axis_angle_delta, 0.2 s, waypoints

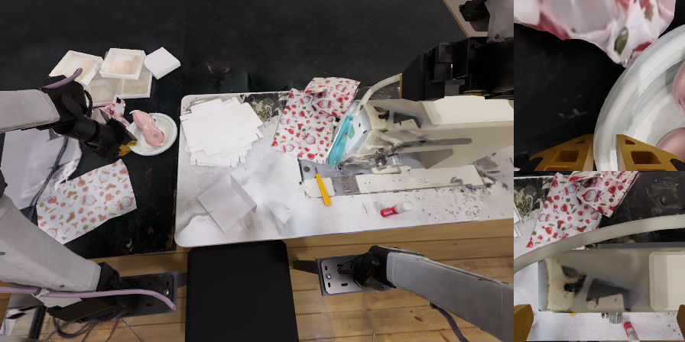R 277 -314 321, 47 0 -88, -1 -100 -1, 94. L 392 327 -1, 23 -19 -96, 61 -74 29, 13. Camera 53 3 568, 38 -7 -92, -8 -100 4

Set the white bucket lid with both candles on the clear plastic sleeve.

right position: 0.0 0.0 0.0; gripper: 9.4
left position: 0.5 0.2 1.6; rotation: 0.57 -0.82 -0.04 1.2; gripper: 0.0
